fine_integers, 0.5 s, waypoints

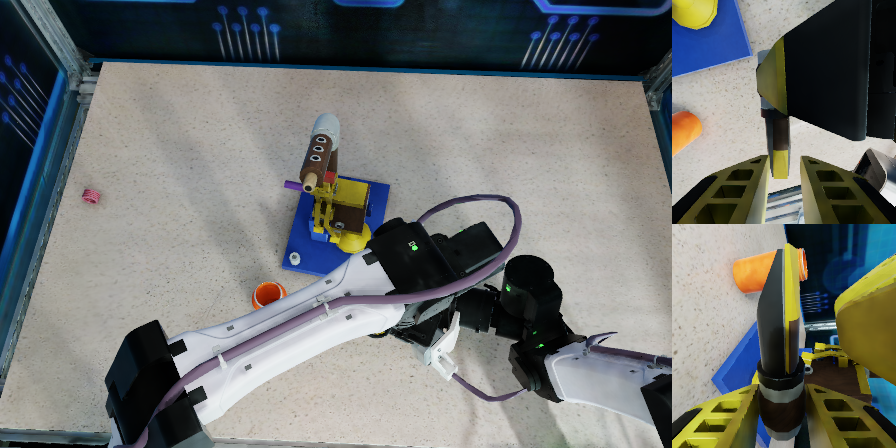R 271 -54 104, 29 92 -25, 24 18 95, 27. L 223 -38 147, 13 0 -99, -39 -92 -5, 18. Camera 34 34 826, 43 1 -90, 4 -100 1
27133,-5378,10396,5682,23547,18744,2748,22275,-3753,14680,-30464,6309,-1983,1821

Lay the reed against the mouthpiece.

27010,-5431,10194,5719,23605,18762,0,22414,-3572,15316,-30554,6070,-2204,1721
